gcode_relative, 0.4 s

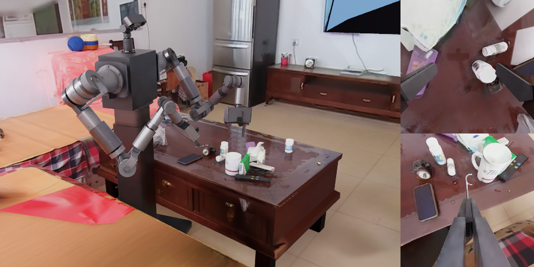R 363 5 160, 39 44 -81, 75 -66 1, 0. L 488 288 127, 0 -20 -98, -72 -68 14, 80. Camera 991 -1675 873, -32 88 -34, 94 34 0

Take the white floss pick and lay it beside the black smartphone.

T2 G91 G1 X-21.5 Y-117.3 Z15.7 A-8.6 B-6.5 C-36.4 S80.0
